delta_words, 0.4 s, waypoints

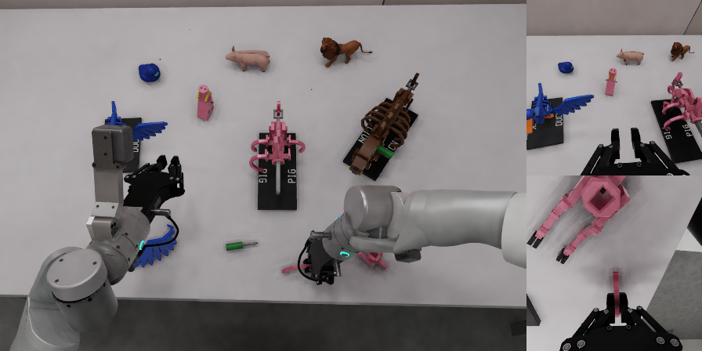R 74 823 194, -27 96 -3, 10 0 -100, 6. L -155 672 323, 20 48 85, 98 -17 -13, 15. Camera 848, -1 91 41, 100 1 0

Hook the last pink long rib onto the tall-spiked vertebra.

R up 20 tipaway 0 close 6 L right 0 ccw 1 tipright 1 close 1
